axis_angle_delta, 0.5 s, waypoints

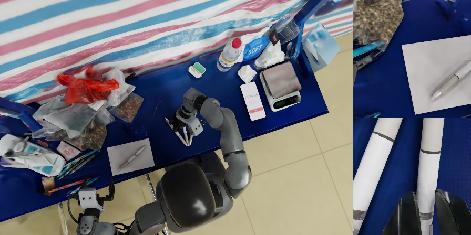R 232 -33 21, -34 47 -82, -23 80 55, 11. L 153 279 183, 75 -33 -58, -36 -93 6, 82. Camera 152 -1 1182, 11 -4 -99, -37 -93 0

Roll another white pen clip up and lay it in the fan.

right position: 0.2 0.4 -0.3; rotation: 0.50 -0.33 -0.80 1.3; gripper: 0.8
left position: 0.0 0.0 0.0
